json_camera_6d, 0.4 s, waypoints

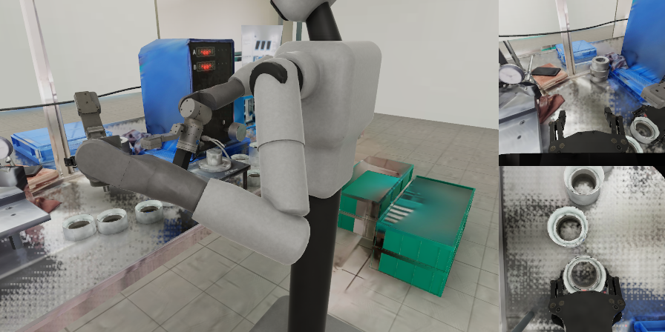R -228 86 938, -30 95 -3, -78 -22 59, 67. L -368 -20 759, -50 -5 86, 85 -20 49, 72. Camera 450, 0 -93 -37
{"right": {"position": [-0.228, 0.086, 0.938], "rotation": [-0.553, -0.198, -0.810, -0.779, -0.222, 0.586], "gripper": 0.067}, "left": {"position": [-0.368, -0.020, 0.759], "rotation": [-0.142, -0.979, -0.145, 0.852, -0.195, 0.485], "gripper": 0.072}}

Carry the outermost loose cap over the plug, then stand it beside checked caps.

{"right": {"position": [-0.228, 0.091, 0.939], "rotation": [-0.552, -0.197, -0.810, -0.780, -0.223, 0.585], "gripper": 0.072}, "left": {"position": [-0.368, -0.020, 0.759], "rotation": [-0.142, -0.979, -0.145, 0.852, -0.195, 0.485], "gripper": 0.072}}
